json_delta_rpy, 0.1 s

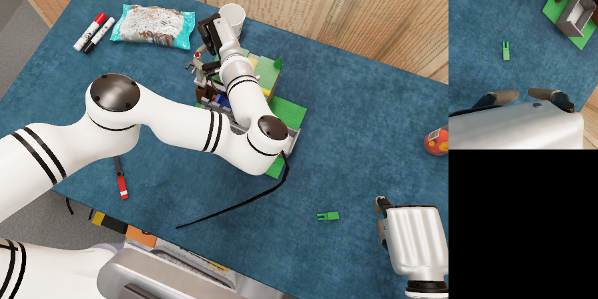R 291 -303 186, 32 20 -93, 79 48 38, 12, tips -4 79 123, -2 117 129, -9 86 77, -27 86 72, -46 90 69. L 463 160 208, -19 77 -61, 98 16 -10, 12, tips -1 78 132, 0 115 139, 10 86 85, 28 87 81, 46 93 78. Camera 132 -46 767, 28 11 -95, 39 -92 0

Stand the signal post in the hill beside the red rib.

{"right": {"grip": 0.19}, "left": {"grip": 0.00}}
